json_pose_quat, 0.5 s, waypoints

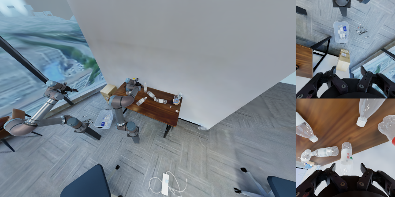R 680 -483 158, 39 -66 -65, 86 51 0, 87. L 370 469 261, 48 0 -88, -2 100 -1, 87. Camera -422 -669 1125, 65 5 -76, 7 -100 0
{"right": {"position": [0.680, -0.483, 0.158], "rotation": [0.363, 0.449, 0.789, -0.209], "gripper": 0.087}, "left": {"position": [0.370, 0.469, 0.261], "rotation": [0.249, -0.009, 0.968, -0.003], "gripper": 0.087}}

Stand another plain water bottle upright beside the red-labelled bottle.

{"right": {"position": [0.657, -0.393, 0.264]}}
